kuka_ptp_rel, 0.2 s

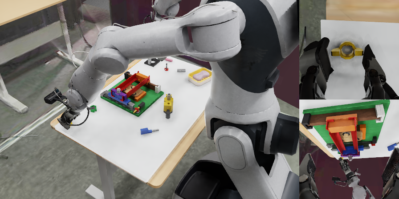R joints 33 -100 -101 -88 -164 29 27, 436 -152 165, 5 37 -93, -99 15 1, 108. L joints 8 -72 59 -44 -58 7 -5, 573 311 23, 50 3 -86, 6 -100 0, 47. Camera -219 846 883, 43 -64 -64, -83 -56 0

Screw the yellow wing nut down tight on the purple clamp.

R: GRIP(108.8)
L: PTP_REL {A1 0.02, A2 -0.06, A3 0.01, A4 0.25, A5 0.01, A6 -0.04, A7 -0.33}
L: GRIP(3.6)
